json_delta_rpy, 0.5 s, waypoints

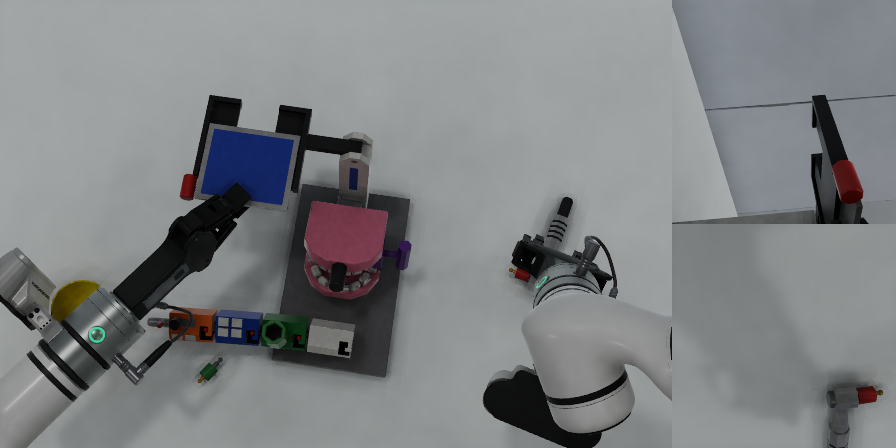R 403 -194 63, 53 -13 -84, 36 93 8, 29. L 412 110 170, 74 -67 0, 0 0 100, 3. Camera 91 13 1029, 33 1 -94, 3 -100 0

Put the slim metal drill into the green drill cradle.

{"right": {"position": {"x": 16.4, "y": -5.8, "z": -24.8}, "rotation": {"roll": -0.4, "pitch": -0.1, "yaw": -0.3}, "grip": 0.48}, "left": {"position": {"x": 0.2, "y": 0.0, "z": 0.1}, "rotation": {"roll": -0.1, "pitch": 0.0, "yaw": 0.0}, "grip": 0.23}}
